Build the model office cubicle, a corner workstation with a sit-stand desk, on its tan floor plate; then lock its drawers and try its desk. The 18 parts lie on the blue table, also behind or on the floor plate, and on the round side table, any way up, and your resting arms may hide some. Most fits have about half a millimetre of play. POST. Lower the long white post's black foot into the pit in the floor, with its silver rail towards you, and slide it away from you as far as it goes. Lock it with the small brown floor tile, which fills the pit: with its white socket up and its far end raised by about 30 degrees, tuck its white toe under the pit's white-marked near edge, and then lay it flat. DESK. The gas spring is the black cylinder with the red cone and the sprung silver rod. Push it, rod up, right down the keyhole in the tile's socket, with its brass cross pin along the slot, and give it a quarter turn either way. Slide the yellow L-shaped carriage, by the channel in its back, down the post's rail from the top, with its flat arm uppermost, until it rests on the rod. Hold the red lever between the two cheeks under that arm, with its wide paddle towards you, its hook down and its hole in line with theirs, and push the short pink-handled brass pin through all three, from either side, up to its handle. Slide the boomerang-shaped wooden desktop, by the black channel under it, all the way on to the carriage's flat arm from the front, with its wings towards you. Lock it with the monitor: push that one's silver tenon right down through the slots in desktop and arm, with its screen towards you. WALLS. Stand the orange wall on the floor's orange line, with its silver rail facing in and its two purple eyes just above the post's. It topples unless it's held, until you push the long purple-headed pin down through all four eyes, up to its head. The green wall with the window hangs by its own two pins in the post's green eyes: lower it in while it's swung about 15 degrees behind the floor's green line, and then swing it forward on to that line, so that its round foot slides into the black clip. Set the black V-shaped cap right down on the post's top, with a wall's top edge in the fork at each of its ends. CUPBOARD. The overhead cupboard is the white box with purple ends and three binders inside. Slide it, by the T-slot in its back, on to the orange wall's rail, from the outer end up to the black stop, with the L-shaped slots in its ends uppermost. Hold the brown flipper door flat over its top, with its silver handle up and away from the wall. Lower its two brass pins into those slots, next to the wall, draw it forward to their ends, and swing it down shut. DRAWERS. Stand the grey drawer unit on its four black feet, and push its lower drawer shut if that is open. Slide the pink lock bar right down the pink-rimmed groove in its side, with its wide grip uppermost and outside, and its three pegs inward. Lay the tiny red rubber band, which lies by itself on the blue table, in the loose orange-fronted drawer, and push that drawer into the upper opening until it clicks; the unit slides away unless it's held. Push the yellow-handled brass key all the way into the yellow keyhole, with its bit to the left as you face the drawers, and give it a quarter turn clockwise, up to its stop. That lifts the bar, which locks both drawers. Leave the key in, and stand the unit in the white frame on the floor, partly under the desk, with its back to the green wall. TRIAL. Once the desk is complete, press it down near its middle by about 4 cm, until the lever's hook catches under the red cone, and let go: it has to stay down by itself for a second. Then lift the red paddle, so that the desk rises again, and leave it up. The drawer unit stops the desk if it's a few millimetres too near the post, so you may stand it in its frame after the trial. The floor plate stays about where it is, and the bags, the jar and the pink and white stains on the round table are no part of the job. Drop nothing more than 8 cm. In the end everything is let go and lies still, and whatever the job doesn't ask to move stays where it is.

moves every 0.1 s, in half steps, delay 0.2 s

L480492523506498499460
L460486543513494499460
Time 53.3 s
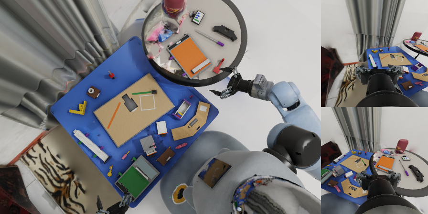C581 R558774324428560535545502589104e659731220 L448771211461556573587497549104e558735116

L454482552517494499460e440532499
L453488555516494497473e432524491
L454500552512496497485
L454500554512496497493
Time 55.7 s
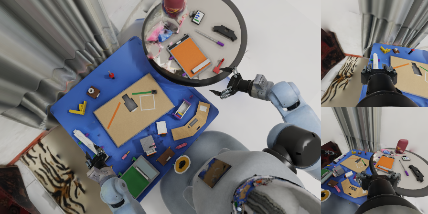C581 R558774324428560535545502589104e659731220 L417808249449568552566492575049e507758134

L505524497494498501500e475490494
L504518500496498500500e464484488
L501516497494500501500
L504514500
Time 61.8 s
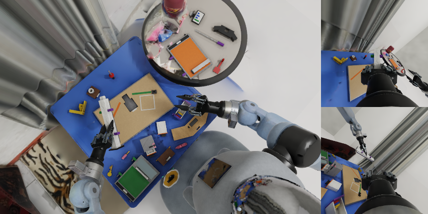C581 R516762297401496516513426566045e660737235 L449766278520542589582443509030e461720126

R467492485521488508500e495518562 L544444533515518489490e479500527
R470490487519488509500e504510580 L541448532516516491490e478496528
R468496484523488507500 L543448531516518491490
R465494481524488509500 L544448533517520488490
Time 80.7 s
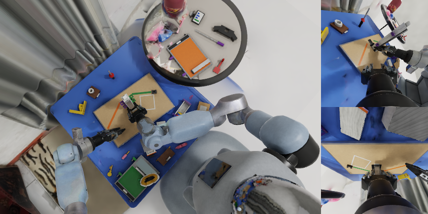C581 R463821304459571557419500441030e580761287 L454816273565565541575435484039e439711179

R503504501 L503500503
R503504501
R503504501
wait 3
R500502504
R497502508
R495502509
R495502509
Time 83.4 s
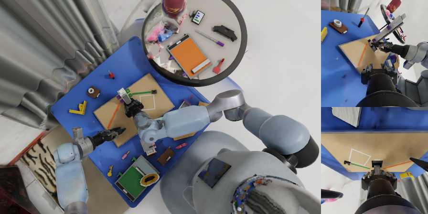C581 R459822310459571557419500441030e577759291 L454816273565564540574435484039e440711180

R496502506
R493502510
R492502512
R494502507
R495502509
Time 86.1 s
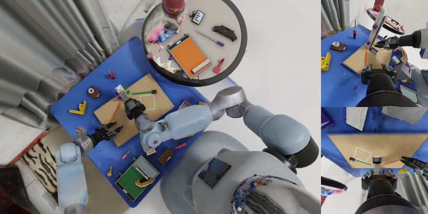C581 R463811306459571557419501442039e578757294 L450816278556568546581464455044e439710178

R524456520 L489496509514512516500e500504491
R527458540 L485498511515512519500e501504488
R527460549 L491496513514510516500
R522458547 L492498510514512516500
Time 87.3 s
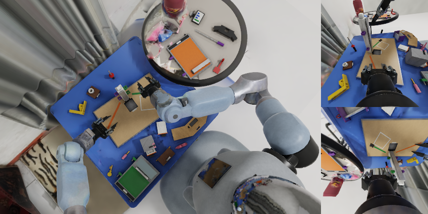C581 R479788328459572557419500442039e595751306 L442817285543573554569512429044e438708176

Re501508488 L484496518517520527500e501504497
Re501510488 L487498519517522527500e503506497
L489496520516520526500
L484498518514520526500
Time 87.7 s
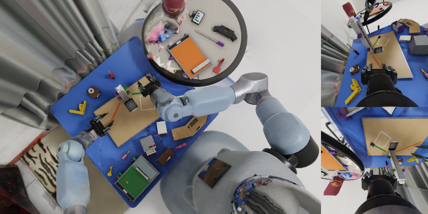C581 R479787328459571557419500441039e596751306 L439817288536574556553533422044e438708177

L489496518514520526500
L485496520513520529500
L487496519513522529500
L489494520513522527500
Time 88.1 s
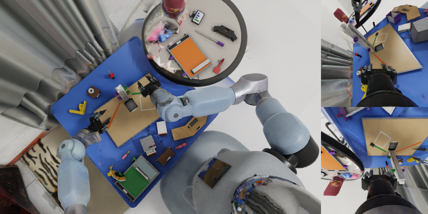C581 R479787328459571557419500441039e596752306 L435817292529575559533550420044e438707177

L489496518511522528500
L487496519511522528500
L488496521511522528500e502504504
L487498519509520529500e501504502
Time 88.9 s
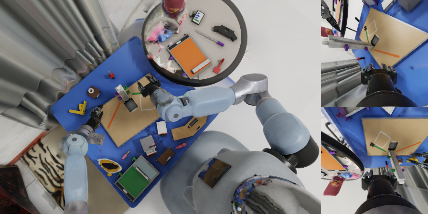C581 R479787328459571557419500441039e596752305 L428817299515576564482565427044e438707180

L486498517505522531500
L487496519505522531500
Re500506491 L484496518505520531500
Re500506491 L484498518503520531500
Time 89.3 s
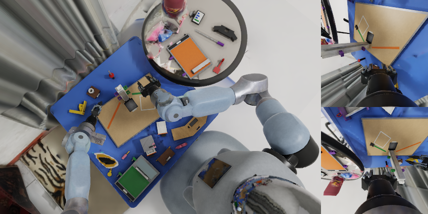C581 R479787328459571557419500441039e596752305 L425817302508575566457562434044e438705183

L486498517503520531500
L487496519503520531500
L488498517501522530500
L489498518501522530500e502500514
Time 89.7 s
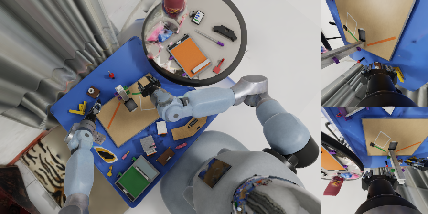C581 R479787328459571557419500441039e596753304 L421817306501574567437552443044e438704186

L483498516502520532500e501502513
L483498515499518531500
L487502515497520532500
L491496513499512518500
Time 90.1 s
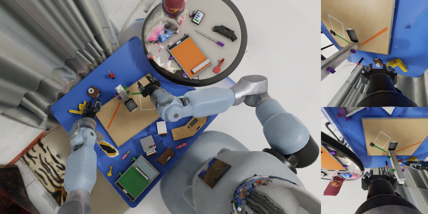C581 R479787328459571557419500441039e596753304 L418817309493573568417533455044e438704190

L492498506499510516500
L488498508498512521500
L492498510498512521500
L494498507499506512500
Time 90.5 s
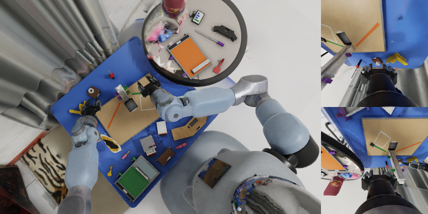C581 R479787328459571557419500441039e596753304 L416817311488572568409519464044e439702193

L492498506499506512500
L491498509499510516500
L491498509498512519500
L492498506498510514500
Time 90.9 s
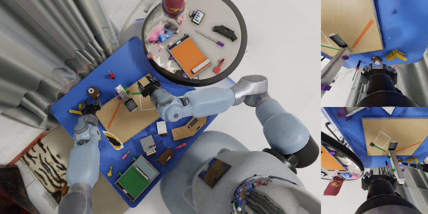C581 R479787328459571557419500441039e596753304 L415817313484571568405509469044e439702196

L495498503499504507500
L496498502
hold
hold
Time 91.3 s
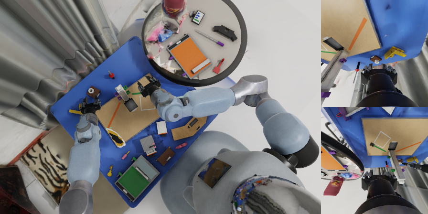C581 R479787328459571557419500441039e596753304 L413817314482571568403501474044e439701197

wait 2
L495510513
L493520523501498502500
L496520520
L495518513
L492516512
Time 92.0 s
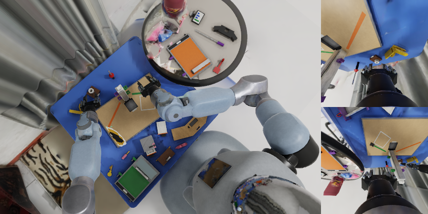C581 R479787328459571557419500441039e596753304 L413819317481570568403500474044e441703201

L494516511
L497514508
L497510508
L498506505
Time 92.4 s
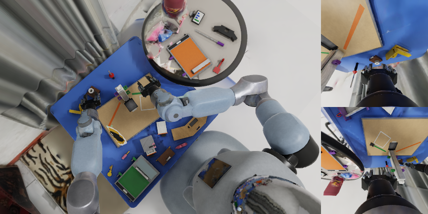C581 R479787328459571557419500441039e596753304 L412821320481570569404499474044e443706204

L500508504
L498510505
L501512506
L499506503499498498460
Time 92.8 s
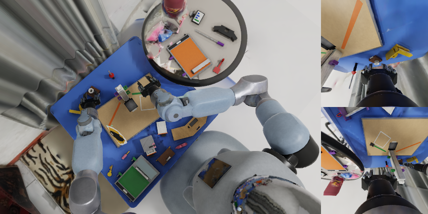C581 R479787328459571557419500441039e596753304 L411823321480570569404499473044e444708206

L500504500499498498460
L500502500500500500467
L502502499500500500475
L502502499500500500475
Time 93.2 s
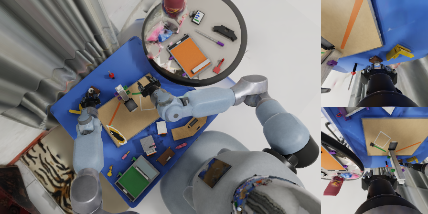C581 R479787328459571557419500441039e596753304 L411824322480570568404500473026e444708206

L502502499500500500475
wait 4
L502472499
L502444499
L514446478500504504490
L530468455499510512490
L548490441496512511490
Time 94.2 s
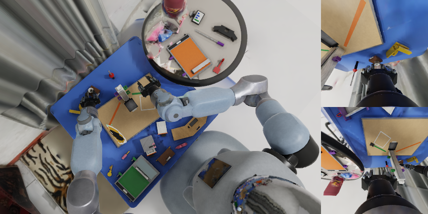C581 R479787328459571557419500441039e596753304 L412818321480570568404498473026e442704204

L553490447498512510490
L555484453500512509490
L560488453500512509490
L539492471500506504490e494496468
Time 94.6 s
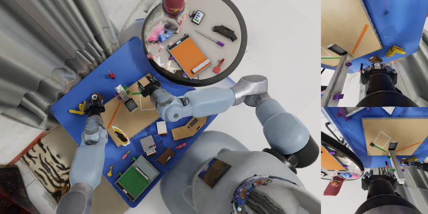C581 R479787328459571557419500441039e596753304 L420814310479569569402490481026e438698195

L543492474502506504490e494500468
L549486469503508507490
L567488458501510506490
L541492475502506504490
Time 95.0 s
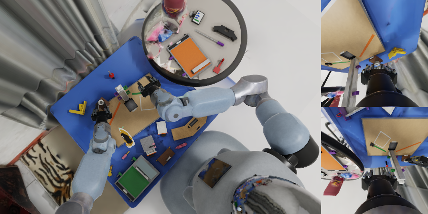C581 R479787328459571557419500441039e596753304 L428812304479568571402484486026e436695189

L544488480503506503490
L552486474505508506490
L568488466505512506490
L545494477502508504490
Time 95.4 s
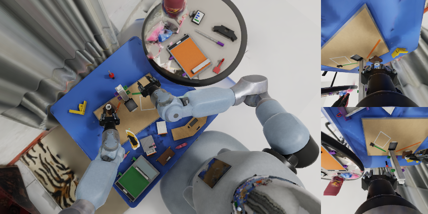C581 R479787328459571557419500441039e596753304 L438810298480565573402480491026e436694184

L544490482503506503490e500508480
L552482485508508507490e501512478
L572488476509510505490
L550494484505508502490
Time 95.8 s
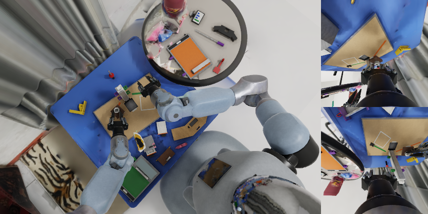C581 R479787328459571557419500441039e596753304 L449808294482562577403475497026e435694181

L547492492508510503490
L554482504517512508490
L564488499516514506490
L537492527520516504490
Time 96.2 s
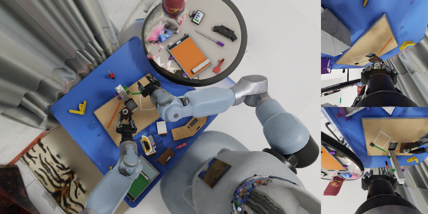C581 R479787328459571557419500441039e596753304 L460804292485555582404471502026e436697180

L505490555526516504490
L488498541517508503490e507528510
L480522523505502502490e507530506
L482534519
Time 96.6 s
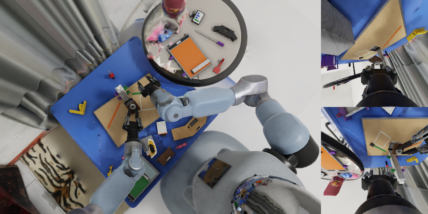C581 R479787328459571557419500441039e596753304 L467802299494541591406468508026e437702183

L481536520503500501490
L486528517
L487526510
L488518508
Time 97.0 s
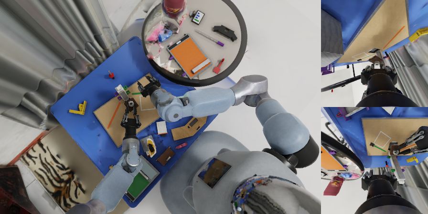C581 R479787328459571557419500441039e596753304 L465807302494539592406468508026e438707185

L492516506
L492514506e506518493
L494512505e507520490
L490512502
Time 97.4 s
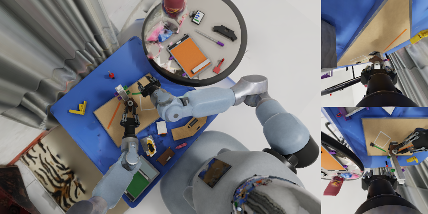C581 R479787328459571557419500441039e596753304 L464811304495539592406467508026e440710187

L490512502
L493510503
L497504503
L497500503
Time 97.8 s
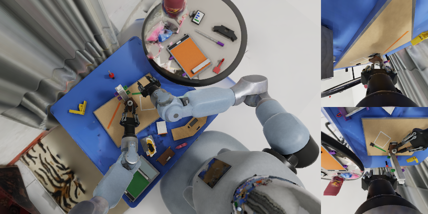C581 R479787328459571557419500441039e596753304 L463814304494539592406467508026e440713186

L497500503
L496500502
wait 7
L496498500507500490490
L492498497515498480490
L488508492508498490490
L490514493e508524474
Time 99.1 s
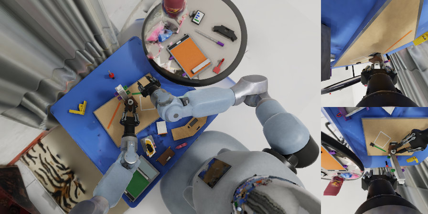C581 R479787328459571557419500441039e596753304 L463813305497535594404472507026e441714185

L497506499e505518478
L495504498
hold
hold
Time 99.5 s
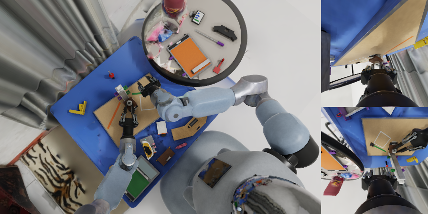C581 R479787328459571557419500441039e596753304 L462814304497533594403475506026e442718182

L499508498
L499514498
L499512498
L499504498e506516480
L496500495e505516473
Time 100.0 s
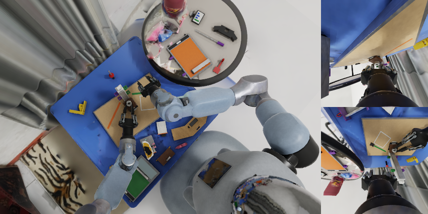C581 R479787328459571557419500441039e596753304 L461816304497533594403475506026e443719182

L496504495494498507490
L503510501489498514490
L503508503489498514490
L504508498494500507490
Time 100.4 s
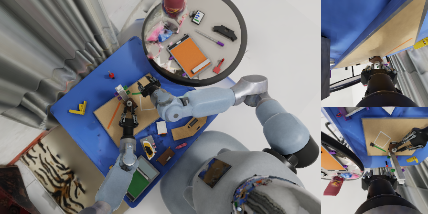C581 R479787328459571557419500441039e596753304 L461817304496535593404471507026e443720179

L504510498
L501508497
L501506497
hold
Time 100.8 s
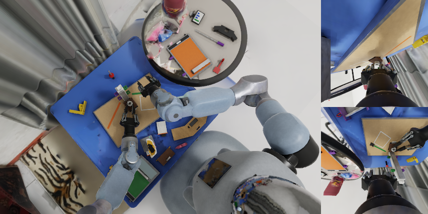C581 R479787328459571557419500441039e596753304 L462818304494538592406467507026e443720181

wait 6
L501502497497500497490
L503504497492500493490
L502502499486500489490
L500504500481500487490
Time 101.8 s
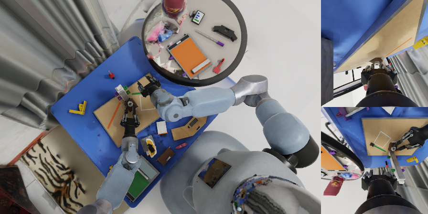C581 R479787328459571557419500441039e596753304 L462819304494539592406468508026e443720181

L499504503480502485490
L499504503479502483490
L498506501476500482490
L498508501474500481490
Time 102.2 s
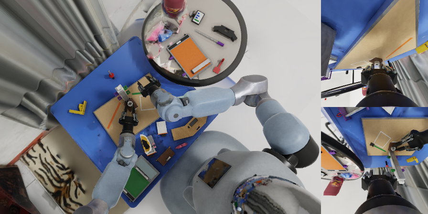C581 R479787328459571557419500441039e596753304 L462820304499552585403480511026e441715182

L499510503475502483490
L497512503477502484490
L498510501483500488490
L500506500491500495490
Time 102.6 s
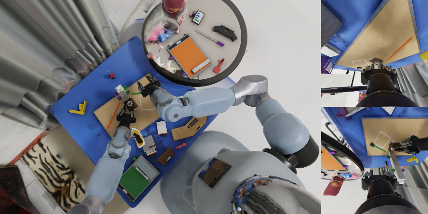C581 R479787328459571557419500441039e596753304 L461822305507566575401496514026e440710184

L499502498
Le501506493
Le501506493
hold
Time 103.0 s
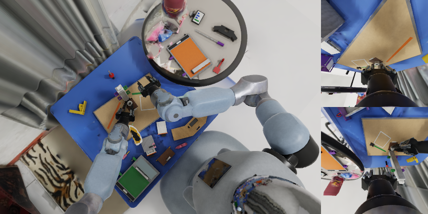C581 R479787328459571557419500441039e596753304 L461823305510570571401500514026e439709186

hold
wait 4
L501502497500500500514
L502502499500500500509
L502502499500500500507
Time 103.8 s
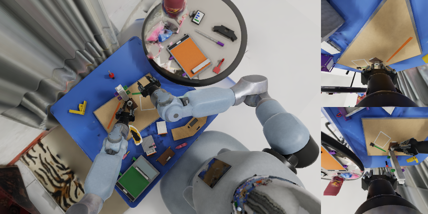C581 R479787328459571557419500441039e596753304 L461823305510570571401500514026e439710185

hold
L499496503
L499496503
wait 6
R521492521 L499490494
R541484541 L499482483
R552478555 L496478478
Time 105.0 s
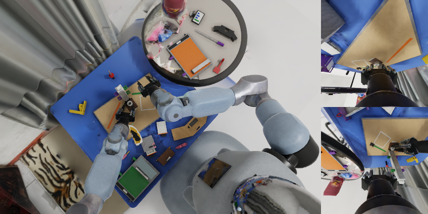C581 R480787328459571557419500441039e597752305 L461823305510570571401500514034e439710185

R529486531 L501486484
R530486532 L493482485
R540484539 L483476482
R552478555 L474470477498500501500
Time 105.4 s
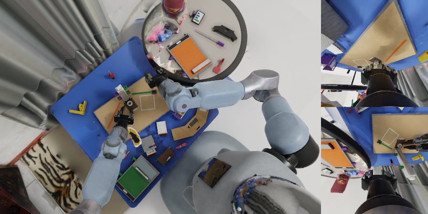C581 R487783337459571557419500441039e606748309 L460819301510570571401500514034e438707180

R530486532e537464527 L485480487
R532486532e537458527 L472486502496498502490
R539482542 L451488509493498503490
R549476554 L432482516493498503493
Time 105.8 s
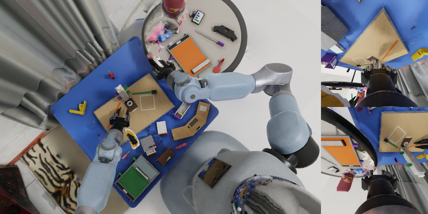C581 R496781345459572557419500441039e615741313 L456815298509571570401500513033e437703177

R532486532 L454484515
R532486532 L456484520496496502500
R540486539e545448517 L453484526494496501500
R552480555e554436517 L438474537495496504500
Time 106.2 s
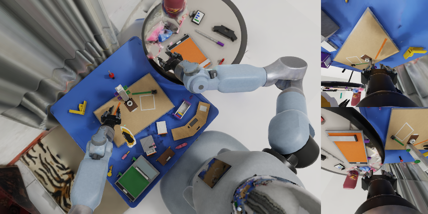C581 R503777353459571557419500441039e624733317 L446813299507574567401499512025e436700178

R531484534 L456482524497498503500e500500515
R510492513 L467486533495496503500e503504525
L467486548491494500500
L462478561492496502500
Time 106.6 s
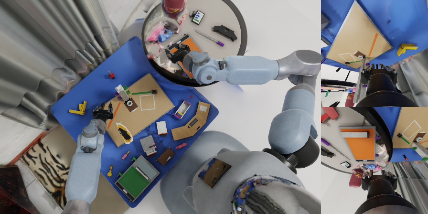C581 R510774361459571557419501441039e631725319 L436809305504577564401497510025e436698183

L465476567493494503500
L473484570492492502500
Re501488506 L483484574493494499500
Re502486508 L496486568493494499500
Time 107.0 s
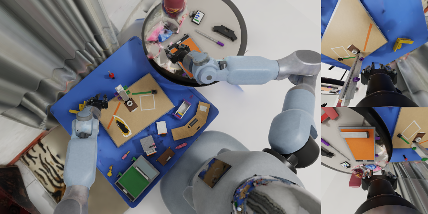C581 R510774361459571557419500441039e631725319 L430807314502580559400497507025e438698193

L503488560494492501500
L513490553494494501500
L513492542495496498500
L504494527
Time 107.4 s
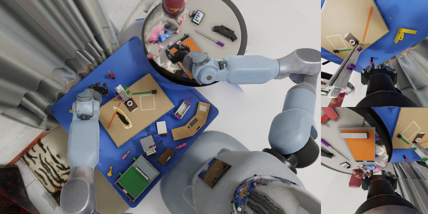C581 R510775360459571557419500441039e631723320 L431804328499584554400498502025e442699208

L509494516497498499500
L518496510
L524492513499498498500
L520494511e506484517
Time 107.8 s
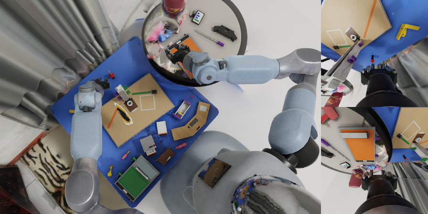C581 R510774361459571557419500441039e631723320 L432803333499585552400498500025e444699213

L518496510497498499500e507480519
L514496507
L516498506
L516498506
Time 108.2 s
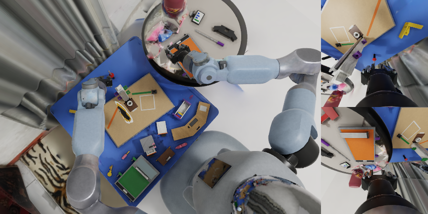C581 R510774361459571557419500441039e631723320 L435802335498586551400499498025e445697216

Re501490506 L514498507
Re501490506 L511498506
L508500503e504490509
L505500502e504490509
